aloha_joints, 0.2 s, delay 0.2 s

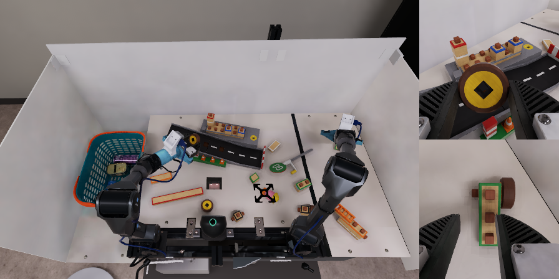R joints -30 108 -73 -17 19 10, 432 -552 76, 52 -40 -76, -45 -88 15, 39. L joints -2 85 -35 70 -43 -44, 371 126 151, 68 -65 -34, -70 -71 -2, 51. Camera -196 35 1006, 56 2 -83, 0 -100 -2
[-0.034, 1.483, -0.616, 1.218, -0.745, -0.762, 0.55, -0.525, 1.889, -1.266, -0.297, 0.333, 0.173, 0.41]

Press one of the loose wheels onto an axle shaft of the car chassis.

[-0.034, 1.483, -0.616, 1.218, -0.745, -0.762, 0.12, -0.557, 1.915, -1.265, -0.293, 0.273, 0.164, 0.41]
